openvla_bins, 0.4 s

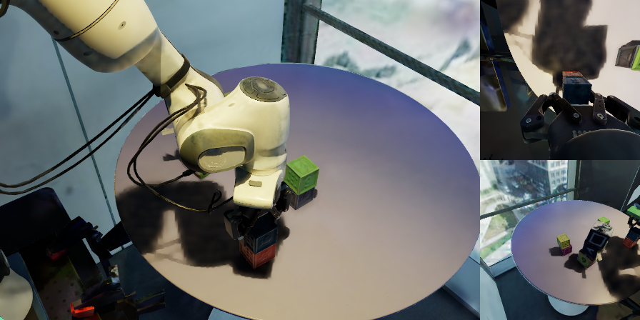R 35 145 899, 0 73 69, 82 -39 41, 67. Camera 807, 0 -72 -69

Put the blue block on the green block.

128 128 128 128 128 128 44
